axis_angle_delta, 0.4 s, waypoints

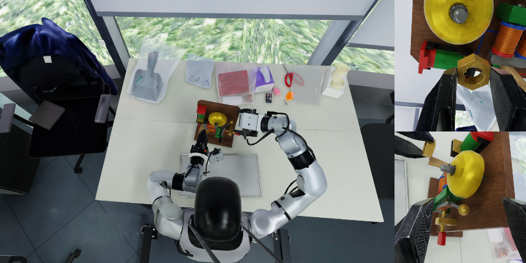R 340 -69 312, 37 71 -61, 90 -10 43, 59. L 323 43 231, 97 -20 -12, -16 -20 -97, 26. Camera -33 51 1038, 41 2 -91, 4 -100 -1

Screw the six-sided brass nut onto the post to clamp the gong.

right position: -0.1 0.3 0.8; rotation: 0.42 -0.86 0.29 1.6; gripper: 6.0
left position: -0.1 -2.5 1.7; rotation: -0.82 -0.47 0.33 9.8; gripper: 1.2
